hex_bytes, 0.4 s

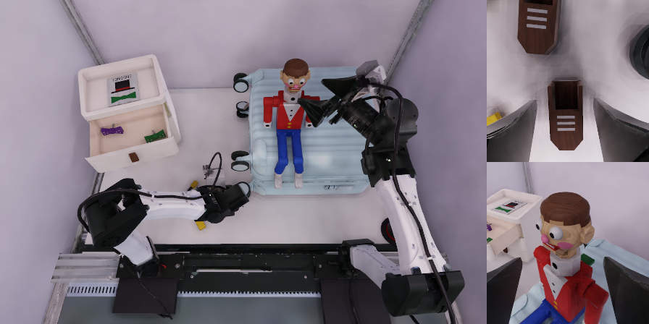R 153 520 510, -67 -20 71, 73 0 68, 84. L -126 946 396, -10 78 62, 99 4 12, 57. Camera 971, -3 85 52, 100 4 0

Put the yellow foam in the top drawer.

8008008008008008000008048048028017F77FA567
